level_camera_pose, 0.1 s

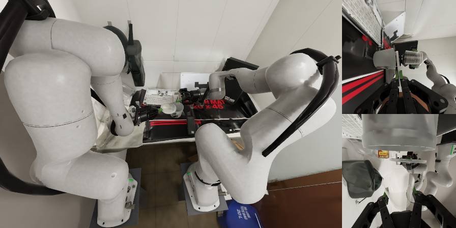R 64 521 591, -98 2 -19, 19 15 -97, 65. L -42 594 527, 85 7 51, 6 -100 4, 6. Camera 719, 4 77 64, 100 -5 0
R516630398402502481519515403065 L489648382585507551506400504006

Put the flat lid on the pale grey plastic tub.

R516630399402501481519504402025 L495649385585506552505400503000
